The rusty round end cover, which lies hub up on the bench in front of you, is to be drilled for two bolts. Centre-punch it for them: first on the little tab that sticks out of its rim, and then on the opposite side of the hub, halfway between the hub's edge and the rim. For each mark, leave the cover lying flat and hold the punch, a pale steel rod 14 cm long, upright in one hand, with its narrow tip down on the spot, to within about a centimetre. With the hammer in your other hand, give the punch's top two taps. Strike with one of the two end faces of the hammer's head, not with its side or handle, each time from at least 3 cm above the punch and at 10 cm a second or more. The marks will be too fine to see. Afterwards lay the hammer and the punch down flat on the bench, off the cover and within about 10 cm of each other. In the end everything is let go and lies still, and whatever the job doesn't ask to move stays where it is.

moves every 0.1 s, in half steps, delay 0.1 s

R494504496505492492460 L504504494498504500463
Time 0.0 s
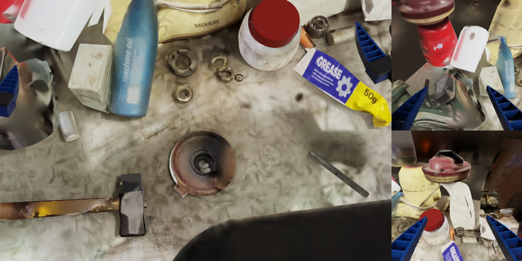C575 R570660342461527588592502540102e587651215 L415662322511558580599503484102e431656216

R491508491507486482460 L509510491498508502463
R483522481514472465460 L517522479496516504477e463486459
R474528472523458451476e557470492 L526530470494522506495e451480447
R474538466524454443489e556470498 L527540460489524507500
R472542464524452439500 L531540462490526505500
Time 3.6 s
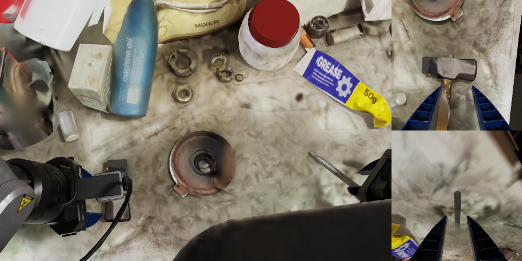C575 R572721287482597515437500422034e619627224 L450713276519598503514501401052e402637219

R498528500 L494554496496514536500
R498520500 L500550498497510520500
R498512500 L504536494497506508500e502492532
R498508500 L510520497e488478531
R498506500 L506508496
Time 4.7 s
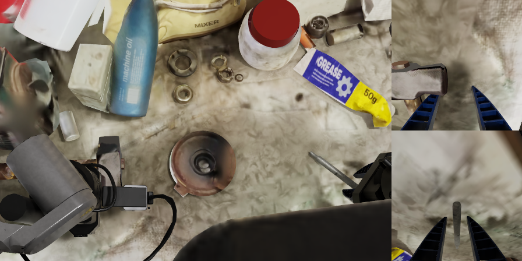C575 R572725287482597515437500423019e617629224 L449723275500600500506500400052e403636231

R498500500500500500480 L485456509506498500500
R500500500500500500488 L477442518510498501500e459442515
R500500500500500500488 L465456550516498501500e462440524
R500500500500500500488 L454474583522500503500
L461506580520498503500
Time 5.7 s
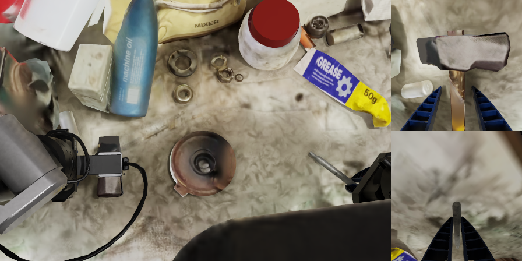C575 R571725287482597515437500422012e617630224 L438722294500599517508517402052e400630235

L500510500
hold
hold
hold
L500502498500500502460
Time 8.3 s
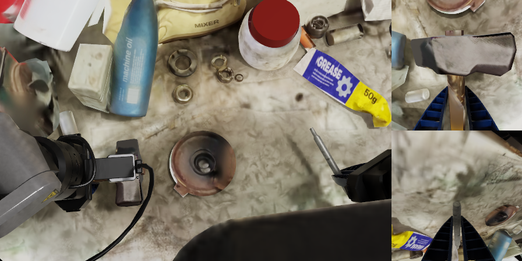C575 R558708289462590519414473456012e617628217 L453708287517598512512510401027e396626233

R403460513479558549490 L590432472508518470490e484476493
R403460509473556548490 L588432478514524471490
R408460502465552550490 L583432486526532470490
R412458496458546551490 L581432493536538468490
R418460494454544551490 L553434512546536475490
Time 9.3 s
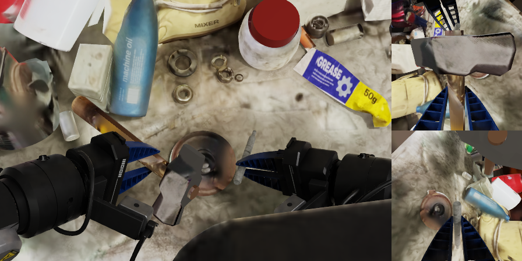C575 R513689288417551522477432569012e592647208 L480674290564565540472569433027e387611221

R419498486431522541490 L481470509550506475490e486444495
R419500484429520541490e468518522 L484476501548504469490
R425506487435520538490e477512520 L480478499550504469490
R433514485442516534490 L482474495554506470490
R453526489460510523490 L486476495548504469490
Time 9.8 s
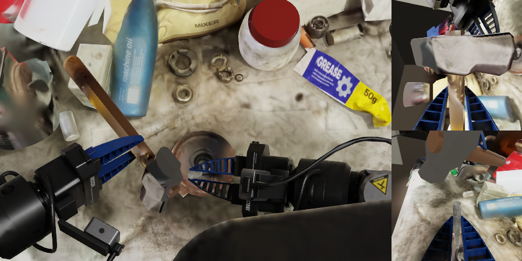C575 R493689284406529516512484598012e582652212 L475666292578524558489596475027e386604220

R472536494477506512490 L488476497546504471490
R488530499490504505490e515500519 L492482497534502478490
R496520502e529498520 L494486500521502485490
R502516494 L498488502513500493490
R500504498 L500492502504500496490
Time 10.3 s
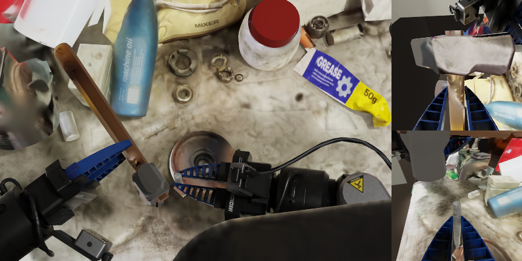C575 R488696284404523516517500599012e581653215 L473662291581492558507600504027e389617221

L500490502
L500490502
L502490502
L502490502
L502492502
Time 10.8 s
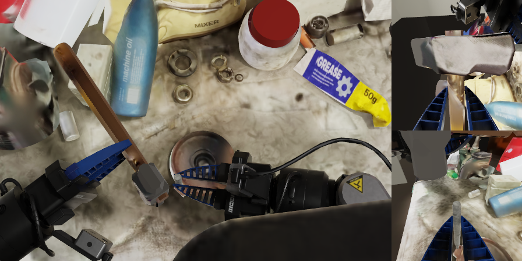C575 R488696283404523516517500599012e581653216 L473662291581491558508600505027e390618221

L500494502
L500496502
hold
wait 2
R500506500 L506500504
R500510500 L513502509
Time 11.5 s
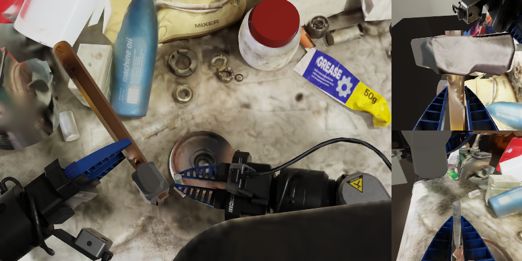C575 R488696283404523516517500599012e581653216 L473661292581490558508599505027e390618221

R498516500 L523504518
R498516502e511500517 L526506524
R498516500e515498517 L528506526
R500518496 L528508524
R498510496 L523506520
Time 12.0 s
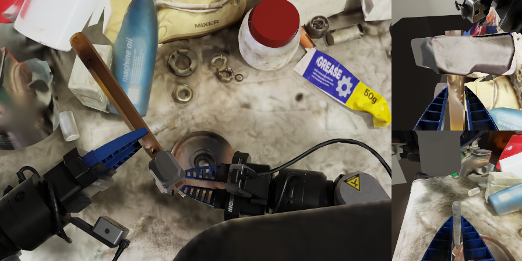C575 R488699284404523516517500599012e582653218 L479663296581490558509599505027e392622224

R498506500 L517504515
R498504500 L507504509
R498504498e508498507 L502502504
R500504498e510498507
R500504496
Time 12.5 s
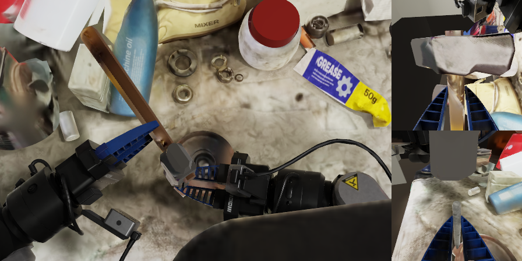C575 R488700284404523516517500599012e583653219 L482663299581490558509599505027e394624225

R500504498
R500504498
R500504498
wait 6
L498516500
L498532502
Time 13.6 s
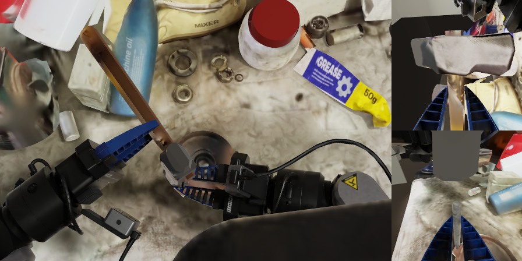C575 R488700284404523516517500599012e583653219 L482664299581490558508599506027e394625226

L500564498
L502588498
L502496496
Re515496509 L502394496
Re515496511 L498430496
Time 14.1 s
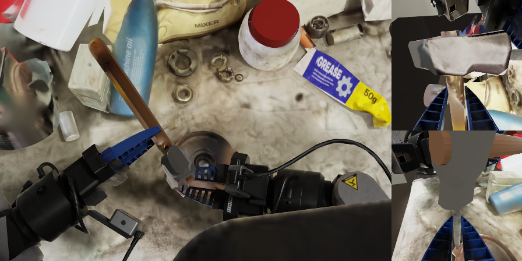C575 R488700284404523516517500599012e583653219 L482669300581491558508600505027e398631227

R502504498 L500522496e513524491
L500590494e536556496
L498592498
L500492496
L502390494
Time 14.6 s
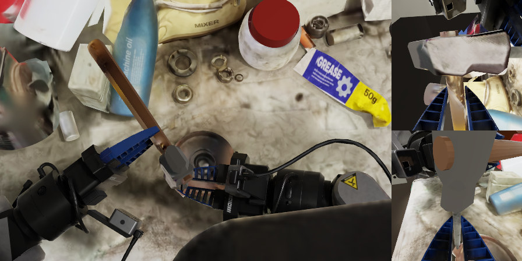C575 R488700284404523516516500599012e585653220 L482674300581490558508600506028e399632226

L498400496
L500468498
L498510496
L498504496
L498504496
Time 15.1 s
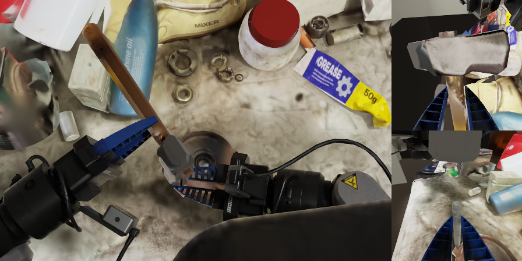C575 R488700284404523516516500599012e585653220 L482661300581489558508599506028e393624224

L498504496
hold
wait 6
R502488500 L500490500
R502472500 L500482500
R507452509 L507474509502498500490
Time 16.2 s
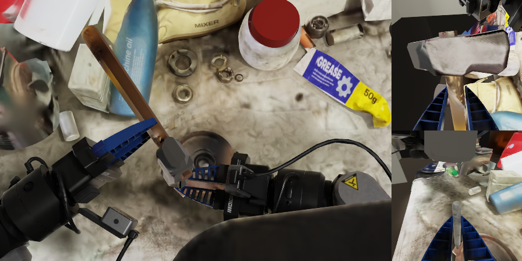C575 R488700283404524516516501599012e586652221 L482660299581490558509599505028e393624223

R511438521502502504490 L513470517502496502490
R533456548504506504490 L531476540504490502490
R551476570502510504490 L548488561506484504490
R561488582500512502490 L559492570506482502490
R561490582500512502490 L559490572506480502490
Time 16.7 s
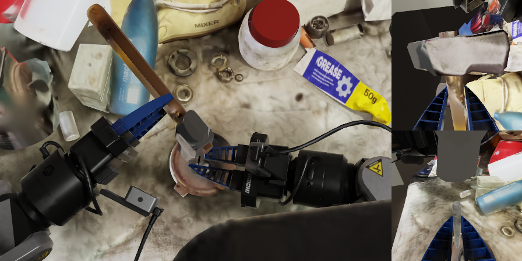C575 R497692293405523520521501598012e591650223 L489657309576491564504600509028e396629224

R548500567502510502490 L542508557504484502490
R535510552502506502490 L529524540502490500490
R514514529 L513536521
R501514514 L508528507e520518503
R496504506 L504514502e512510499
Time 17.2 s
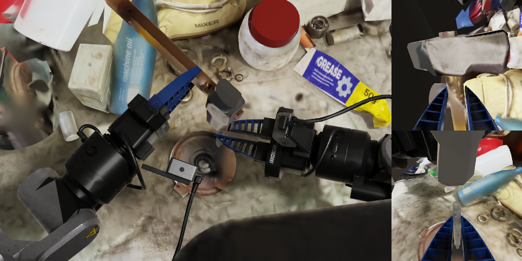C575 R506696305406524525526501597012e591650229 L497662319569491571501599511028e407641226

R495492508
R495486508 L500496502
R496488506
R496488506
R496488506
R496490506
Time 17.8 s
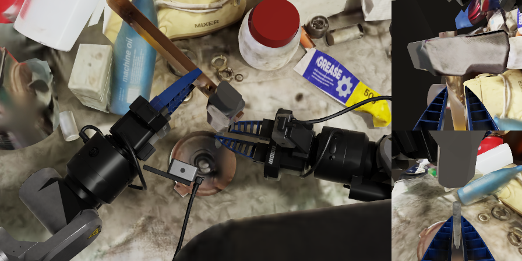C575 R506697305406523525526501596012e590651230 L497663319569491571501599511028e408642225

R498494504
hold
hold
hold
R500506500
R500512498
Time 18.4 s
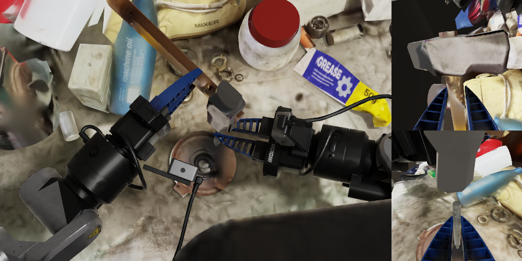C575 R506696306406522525526501596012e590651230 L497663319569491571501599511028e408642225

R498518498
R498520498500500500490
R500514500
R500508500
R500506500
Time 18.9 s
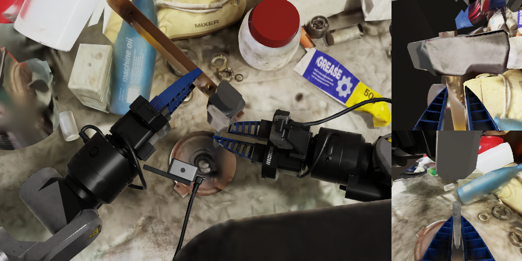C575 R505699305406522525526500597012e589652231 L497663319569491571501599511028e408642225

R502506500
R502506500
R502506498
R502506498
R502506498
R502506498
R502504498
R502504498
R502504498
R502504498
R502504498
R502504498
R502504498 L500516500
R502502498 L498532502
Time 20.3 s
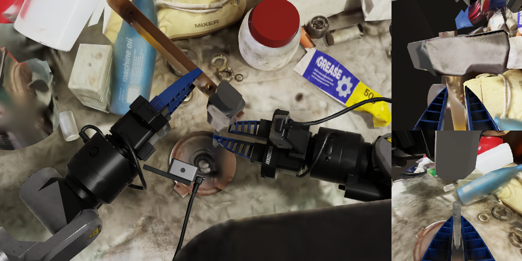C575 R505700306406521525526501597012e588652231 L497663319569490572502599512028e409643226

L500568500
L502590500
L504498498
L504394498
L498430498
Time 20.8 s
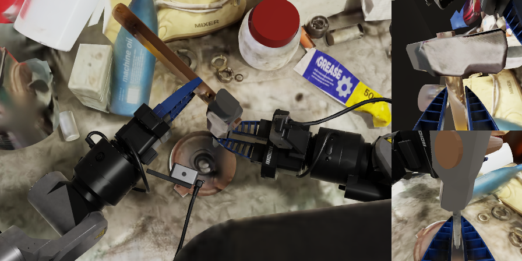C575 R505700305406522526526501596012e588652231 L498669319569492571500599511028e412645228

L496520500e512510497
L498598496494500504490e532524506
L500596498
L502494500
L504390500
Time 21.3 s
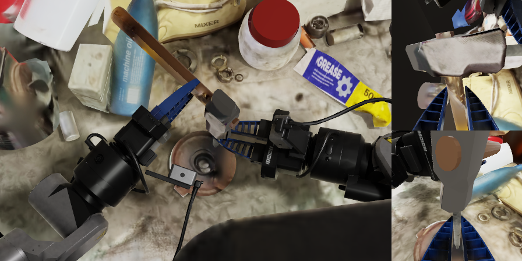C575 R505700305406522526526501596012e588652231 L497674319569491572502599511028e413646227

L498400498
L496466498
L496516496
L498508498
L500506500
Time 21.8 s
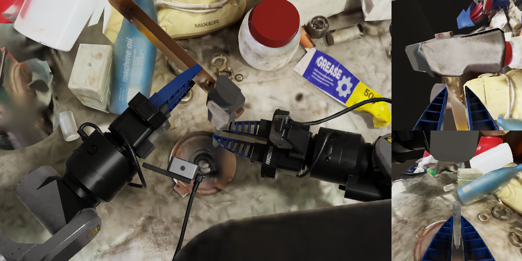C575 R505700305406522526526501596012e588652231 L497660319569490571502599512028e408643224

L500506500
L500504500
hold
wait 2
L498502496496504506490
L498502494489508513490
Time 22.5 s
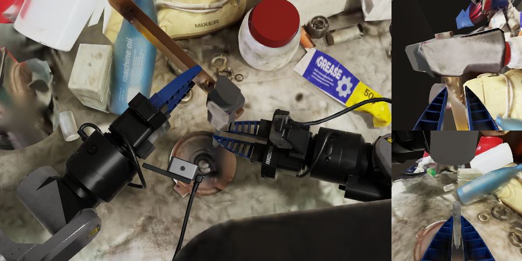C575 R505700305406522526526501596012e588652231 L497662319570494571500600509028e406640225

L499496488478516525490
L497490484470522534490
L490490477463518538490
L486494473457512537490
L482498467448500531490e478450529
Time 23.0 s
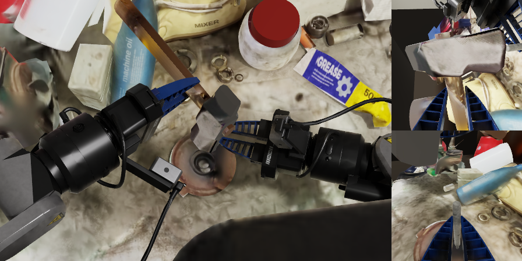C575 R505700305406522526526501596012e588652231 L495664314575532557473595482028e397628229

L478500468444490526490e492466536
R502498500 L480504465443478520490
R502494500 L480510465443468518490
R502482498 L482516465443458514490
R500468500 L482520467443452510490
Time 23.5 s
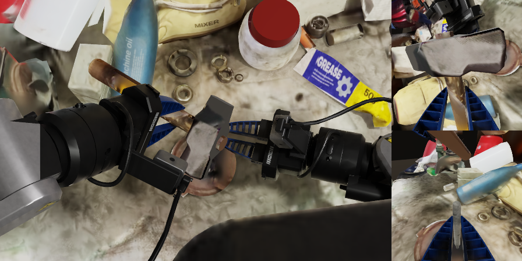C575 R506699305406523526527501596012e589651230 L489669303555574538467561428028e397622239

R496456502500502500490 L480526467447448508490
R494456502496502500490 L478532468447442508490
R492466497484506499490 L474544466449438513490
R492478497474510496490 L472548466451436515490e525494540
R490484493468512494490 L466558464455436517490e519484539
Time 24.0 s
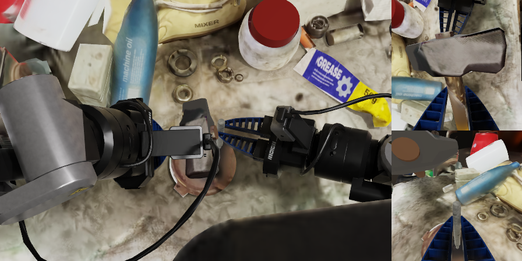C575 R506694305408529528532510594012e595649229 L483678293532593518513515402028e405625250

R490486493464512494490 L456564465458438523490
R488486493462512493490 L450574467464436530490
R488486497462512491490 L448580474470434534490e525474546
R486486495464512492490 L445580490482430535490
R486486495464512494490e500498524 L447578506494426534490
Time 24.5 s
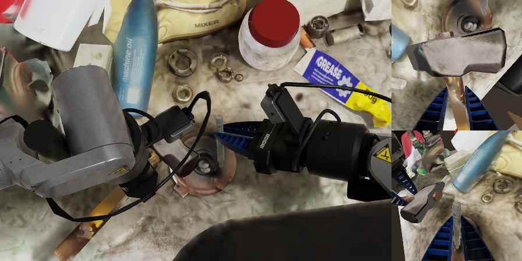C575 R506694304416547527547540579012e602644233 L472697286505600497569495428028e411621259

R486486493462512493490e490504523 L455574519504426530490
R486484499462514493490 L458570527510428529490e539518517
R484484499464514494490 L470568524509450521490e535518514
R486484499464514494490 L481568519507470513490
R484484497464512494490 L487556509503486508490
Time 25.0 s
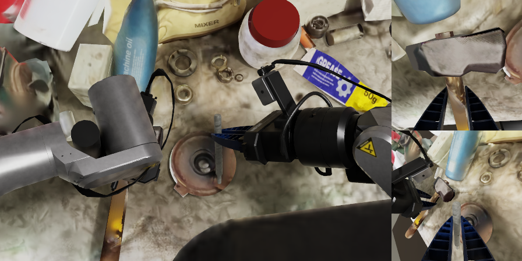C575 R505695303425563518562559551012e601644240 L463715291485599499597515479028e419625263

R486486499466512494490 L492544499
R488488499476508496490 L494526498
R490490499484504499490 L492516497e504494506
R490490499492502501490 L492508499e501490508
R490490499 L490502501
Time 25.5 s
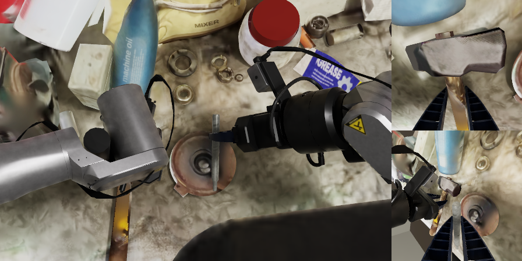C575 R504694302430570509569566530012e597644247 L463723291483599499597516482028e423628264

R492492497 L490502499
R492492497 L492502499
R492490497 L490502499
R492490499 L490502499
R494492500 L492502499
R496496500 L492502499
L492500499
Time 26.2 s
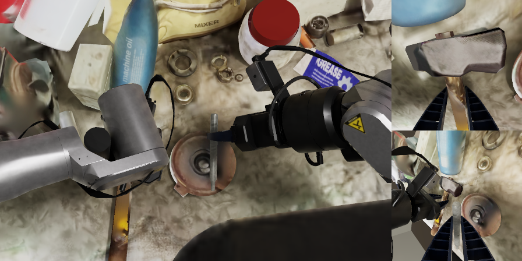C575 R504694302429570509569566530012e597644248 L463723291483599499597517483028e423628264

L494500500
L496500500
hold
hold
L500500500500500500522
L500500500500500500522
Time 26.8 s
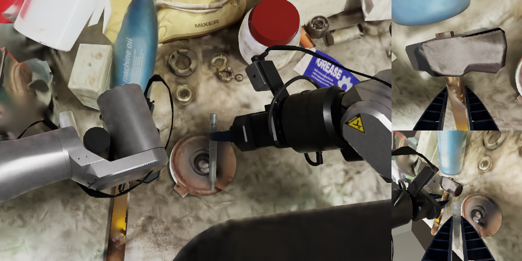C575 R503694302429570509569566530012e597644248 L462723292482598499597517483029e423628264

L502500500500500498518
L504500498
L504500498
L504500498
L504500498
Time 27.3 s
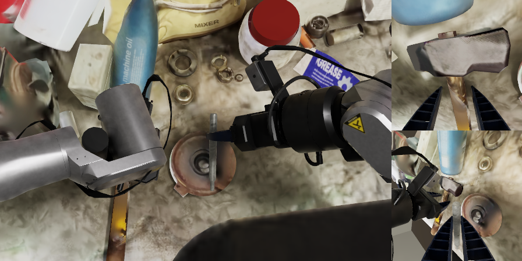C575 R503693302429570509569566530012e597644248 L461723292482598499597517483049e423628264

L504494498
L502490500
L496462500502502500500
L490436499504504498500
R481510489492502497490 L460424493515516487500
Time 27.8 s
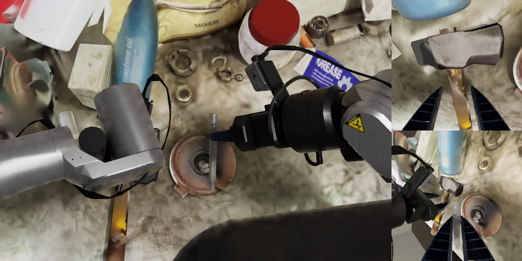C575 R503693302429570509569566530012e595645248 L461716291483599500597516482049e415622259

R461522477486506495490 L431422485523524480500
R431540459474508494490 L396430469532532476500
R411554446466512494490 L386436464536538470500
R400558441464512492490 L377442454534536472500
R404558439464510492490 L381442458534532474500
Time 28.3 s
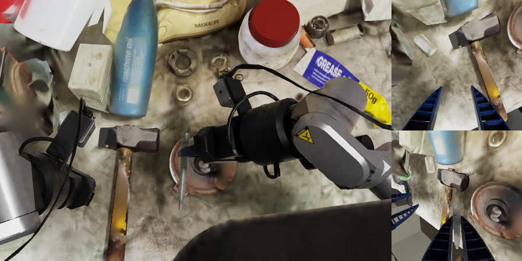C575 R488702294433574500574567510012e585649250 L441700286510596527590503457049e390601238

R425560457476508494490 L410460466523524482500
R448564470484506497490 L428472473515514489500e502426440
R475560484490502497490 L461488487506504496500
R488552493e489496515 L486500495
R498540500e501494518
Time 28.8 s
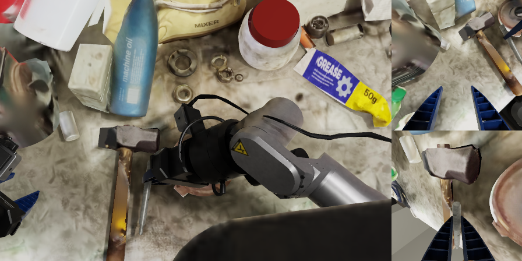C575 R473717286435575491576565495012e569653251 L425692280527588539582500443049e385579217

R506534500
R506524500
R502514498
R500506498
R500504498e509496511
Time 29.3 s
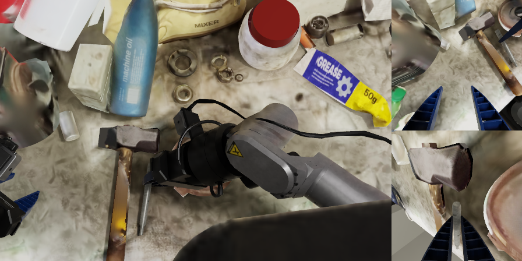C575 R473722286435576491576565495012e569652253 L425692280527588539582500443049e385579217

Re509496511
R508506503
R504504500
hold
hold
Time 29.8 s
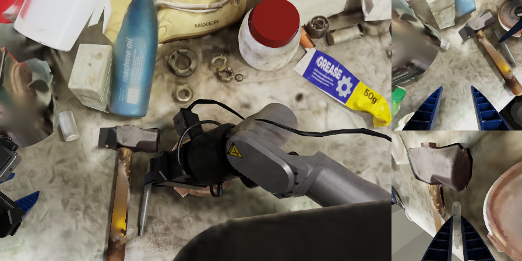C575 R473723286435576491576564495012e569651254 L425692280527588539582500443049e385579217

hold
hold
hold
hold
R500500500500500500514
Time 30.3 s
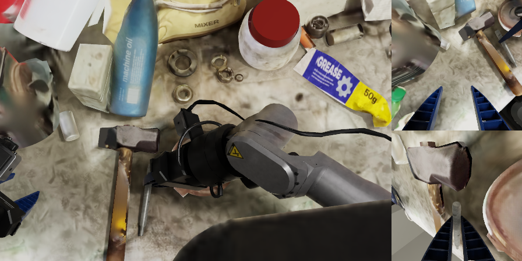C575 R473723285435576491576564495012e570651254 L425692280527588539582500443049e385579217

R500500500500500500513
R502498500500500500510
R502496500
R514480503e527492510
R528466504502500502500e543488509
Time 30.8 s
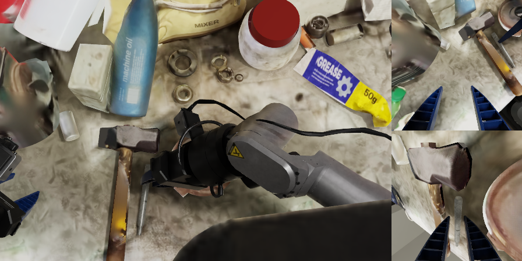C575 R474722285435576491576565494024e572651254 L425692280527588539582500443049e385579217

R547440513503500510500
R555418512501500520500
R565410520502500524500
R563408522504500526500
R549432517503502520500
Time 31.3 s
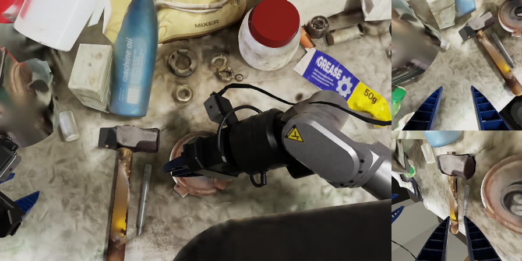C575 R486703288424565491565576496024e587647253 L425692280527588539582500443049e385579217

R533458512501502512500
R516480503
R506494502
Re497506492
Re495506492
